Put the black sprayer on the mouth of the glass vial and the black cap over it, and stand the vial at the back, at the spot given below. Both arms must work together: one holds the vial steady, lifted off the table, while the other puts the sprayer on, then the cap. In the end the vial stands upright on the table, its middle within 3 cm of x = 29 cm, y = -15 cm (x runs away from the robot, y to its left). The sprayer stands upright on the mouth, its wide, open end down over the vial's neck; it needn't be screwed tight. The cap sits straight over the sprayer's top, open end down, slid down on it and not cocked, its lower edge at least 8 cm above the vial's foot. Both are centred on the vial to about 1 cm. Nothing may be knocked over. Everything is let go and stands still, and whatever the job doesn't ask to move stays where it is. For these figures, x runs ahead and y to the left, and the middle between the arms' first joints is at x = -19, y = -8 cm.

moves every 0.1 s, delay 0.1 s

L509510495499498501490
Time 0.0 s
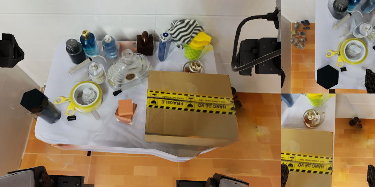C565 R565594316501587549600500498094 L419594322502588548600500495094

L519520490497496503489
L526527485498494504483
L525523484502491506489
L520521484505488507494
L510511492506489505500
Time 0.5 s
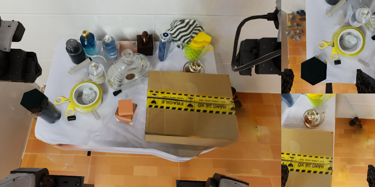C565 R565594316501587549600500498094 L431606316498591541600504495074

L509512494508489505489
L511516494510490505490
L519523488511492505494
L514515492511492504500
L512513495514491502489
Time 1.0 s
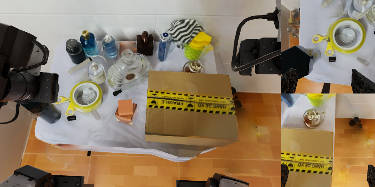C565 R565594316501587549600500498094 L439617309491589544599510499063

L513516496515492501489
L518523492515493501494
L513515496514493500500
L514513497515494499492
L515514495516495497492
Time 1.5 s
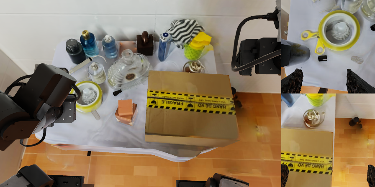C565 R565594316501587549600500498094 L446627305488584553599512502049

L519519490516498497495
L514513494514497496500
L514513495515497495500
L514513494515498493500
L515516491514500493500
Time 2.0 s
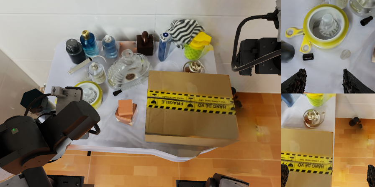C565 R565594316501587549600500498094 L455638298494578562599510498045

L510508496512498494500
L508506502511497494500
L506506504511498494500
L505509504509499495500
L505506503508500496500
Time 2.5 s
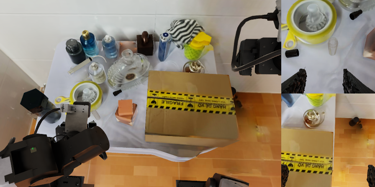C565 R565594316501587549600500498094 L458646296499573568600505496045

L506502505508500496500
L504498504507500497500
L501499506506499498500
L500499508506499498500
L499501509506499499500
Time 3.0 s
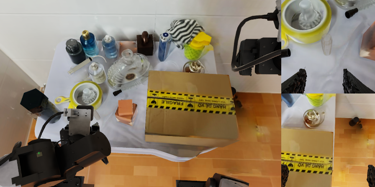C565 R565594316501587549600500498094 L461648296503571570600501495045

L498501510505499500500
L498499509505499500500
L497497507504499501500
L497498505504500502500
L496497504503500502500
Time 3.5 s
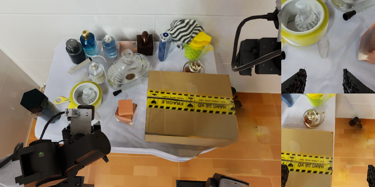C565 R565594316501587548600500498094 L461649297505570572600499494045

L496497504503499502500
L495497504503499502500
L496497503503499502500
L496498503
L497498502
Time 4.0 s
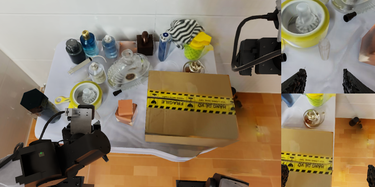C565 R565594316501587548600500498094 L461649298504568573600500495045

L498499501
hold
hold
hold
hold
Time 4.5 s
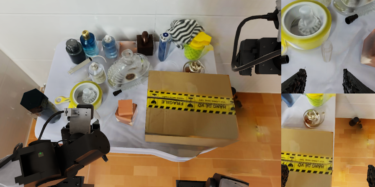C565 R565594316501587548600500498094 L460649299503568574600501495045

L501506506
L502513512
L503517516
L508516515
L512513511498504498500
L513509509498505497500
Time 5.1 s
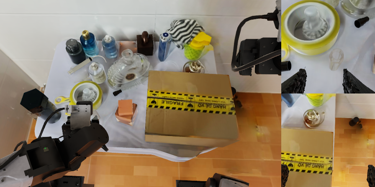C565 R565594316501587548600500498094 L458654304498567574600504499045

L512508508498504496500
L511509507498504497500
L510510506498504498500
L510508503498504498500
L509507504498503497500
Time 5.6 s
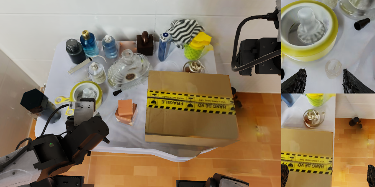C565 R565594316501587548600500498094 L459656307500566575600503498045

L509508504497503497500
L508509503497503498500
L508508501497503498500
L508506499497504498500
L507505499497503498500
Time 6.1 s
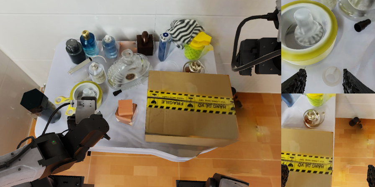C565 R565594316501587548600500498094 L459657309500566575600503497045

L507505498497503498500
L507505498497503498500
L506504498498502498500
L504503499
L502502499
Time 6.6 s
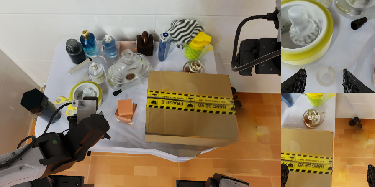C565 R565594316501587548600500498094 L461658308503567574600501495045

hold
hold
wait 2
L500500500500500500492
L500500500500500500492
L500499500500500500484
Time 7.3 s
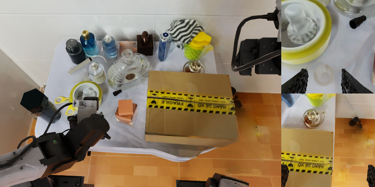C565 R565594316501587548600500498094 L461658308503568573600501495037

L500499500500500500484
L500499500500500500484
L500499500500500500485
L500499500500500500488
L500499500500500500489
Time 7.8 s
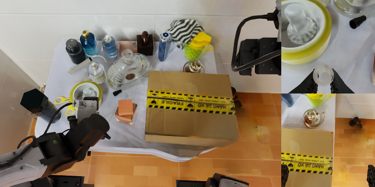C565 R565594316501587548600500498094 L461658308503568573600501495017

L500499500500500500493
L500500500500500500493
R490506500497507502492 L500489500500500500493
R480512500495514504492 L500479501
R473516500494520505488 L501464501
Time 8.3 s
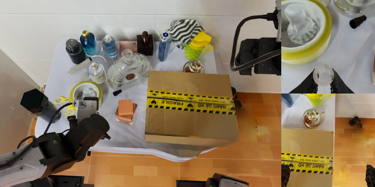C565 R563595316501588547600501495087 L461658308503568573600501495017

R475516500494524505492 L502452502
R484512500496524503495 L500456501
R482512500497526502491 L494464507493504505490
R478515500498527501492 L491470514488509509490
R480513501498523500500 L491475515488510510490
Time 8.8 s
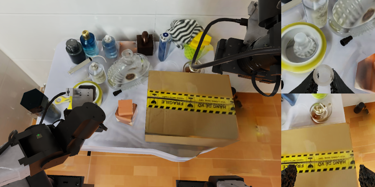C565 R550601315506591540596505474072 L461640312504568573600499495017

R478513502500523499492 L495480517487517509490
R476513503502524498492 L496486518486522509490
R475512502503521497495 L496488519487521507490
R474512504505520497491 L499485520490522505490
R473511505507518497492 L501484518492524503490
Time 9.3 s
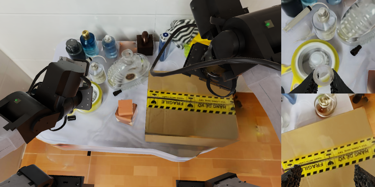C565 R535607315514592537589504455058 L456633323509578562598506479017

R467511505508516496500 L498482521493525502490
R478507505507514497500 L500486515495520501490
R478507505507512497492 L502486514496521501490
R476506504508511497492 L501487514495522500490
R467507503508508497495 L497483519496523499490
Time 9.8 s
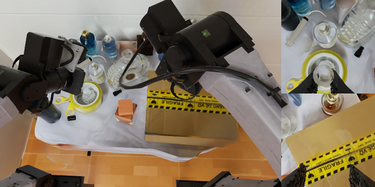C565 R524610316519589540585505448049 L453629331517582555592506461017

R474505503507507497500 L497485515497518499490
R475504504508507499492 L499487512498520498490
R473501504509506499492 L499487512498522497490
R464502502510505500495 L495486517498523496490
R472500504508504500500 L497488512499518497490
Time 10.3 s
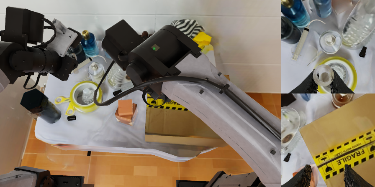C565 R510616315522587544584506446041 L448624340527583549584505446017

R471499504508505501492 L501489509499520496490
R469498504509505501492 L501490507499521495490
R461501501509504502495 L497488513500522494490
R471502501507503501500 L498491508500518495490
R473503502506505501500 L502492505500519494490
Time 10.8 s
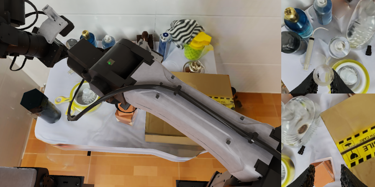C565 R495620314519586548583511446033 L443621346537582544573504431017

R470503504506506502500 L503491504500520493490
R462506502506505502500 L500490508501521492490
R472506501504504501500 L501493505501517492490
R475510504503507502500 L503494502501517491490
R474512508502510503500 L504493501502518490490
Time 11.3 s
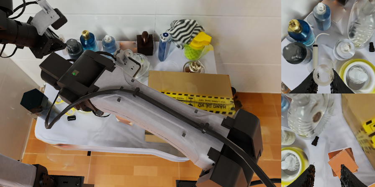C565 R483625314518585549580515443033 L441620350547580538559503419017

R467517509500511504500 L501491506503520489490
R475515505499509502500 L502493503502516491490
R482520505496511501500 L504493502502516490490
R486524508494514502500 L505492500503517488490
R488527510493515502500 L503491503504517487490
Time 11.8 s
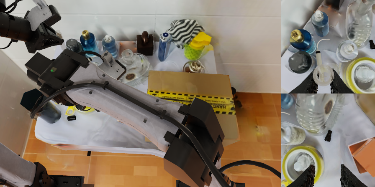C565 R471632319517587546571521433033 L439618355558574534545506411017

R495535512491516500500 L501494502503515487490
R504538515490518500500 L503494499503514487490
R508534515490517500500 L506493498502512488490
R511532512491514499500 L507492496501509490490
R511527507493510498500 L507493495499506491490
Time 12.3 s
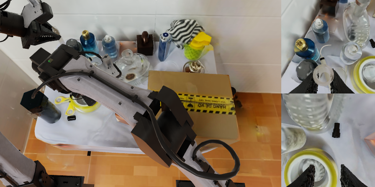C565 R468646326520592534557518420033 L437617358567568530532509406017

R510524504495507498500 L507494494498504492490
R508521504496506498500 L506496494497503492490
R508518502497504497500 L506497495496502492490
R510520501496503496500 L505497495496501493490
R511520500497503496500 L504497496497501494490
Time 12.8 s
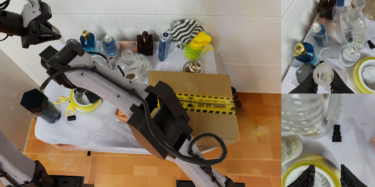C565 R468651328520593531552517416033 L438617358570566528530508405017

R512520500497502496500 L503497496498501496490
R512520501497502496500 L503498498499501497490
R511516502498502496500
R510514502498502497500
R510513501498501496500
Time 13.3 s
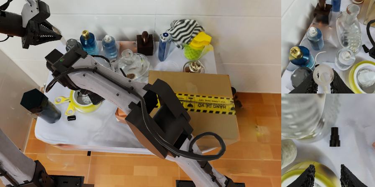C565 R469655329521593530551516416033 L439616357573563526529505405017

R510512500497501496500
R509508499498501496500
R510508499497501496500
R510508498497501495500
R510507498497501495500
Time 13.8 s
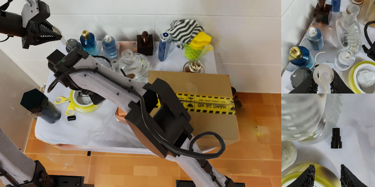C565 R470656329520593530551516415033 L439616357573563526529505405017

R510507497497501495500
R509506497498501496500
R507503497498500497500
R505501497
R504500498
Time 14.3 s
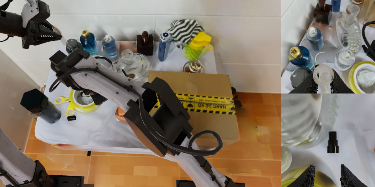C565 R471658329523593528550513415033 L439616357573563526529505405017

R503500499
hold
hold
hold
hold
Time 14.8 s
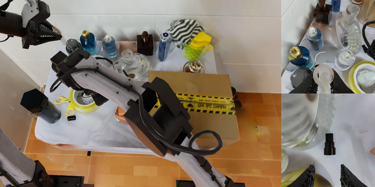C565 R472659328524593527551512415033 L439616357573563526529505405017

hold
R499498501
R499498500
R499498501
R499498501
R499498500
R499498501
R499498501
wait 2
R502505502
R504511504
R506515505501499500500
R503514507
R499510509503499503500
R496506509504499504500
R496505508503500504500
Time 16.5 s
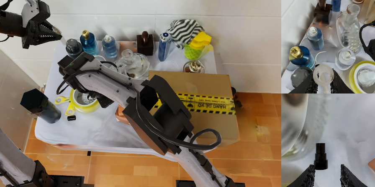C565 R476665328527593525552508415033 L439616357573564526529505405017

R497506508503500503500
R497506508503500503500
R497506507503500503500
R497504505503500503500
R497502505503500503500
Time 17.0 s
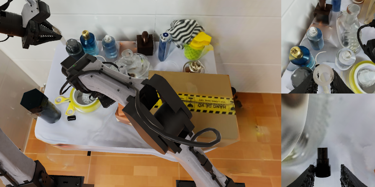C565 R476667329526593526552509415033 L439616357573564526529505405017

R496501505503500503500
R496499505503500503500
R496499505503500503500
R496499505503500503500
R496499505502500502500
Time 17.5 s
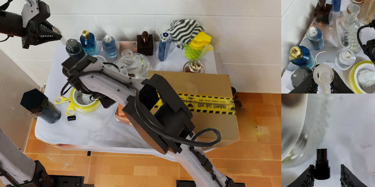C565 R476667329526593526552510415033 L439616357573564526529505405017

R496499504
R497499503
R498500502
R498500502
R499500502
R499500501500501501495
R498500501500501501495
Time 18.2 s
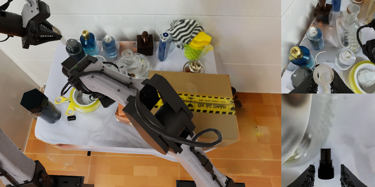C565 R475667331524593528552512415031 L439616357573564526529505405017

R499500500500500500490
R500500498499500499490
R500500498499500499490
R500500498499500499490
R501500497499500499491
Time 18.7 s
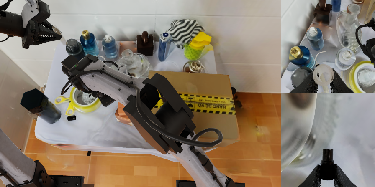C565 R475666332523593529551514415018 L439616357573564526529505405017

R502502496499500499495
R502502496499500499495
R499493494499500499495
R496483491498499498505
R491476483498494498500
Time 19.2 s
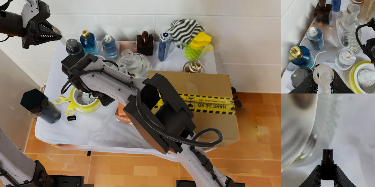C565 R475665331524593528552513415017 L439616357573564526529505405017

R486473474497488498500
R486482464495480496500
R486483463495475497500
R488483467497472499500
R489484471498471502500
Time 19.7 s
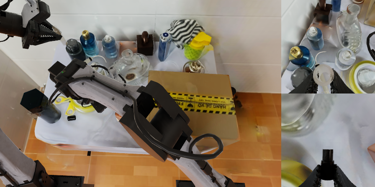C565 R471662321524593528568505427017 L439616357573564526529505405017

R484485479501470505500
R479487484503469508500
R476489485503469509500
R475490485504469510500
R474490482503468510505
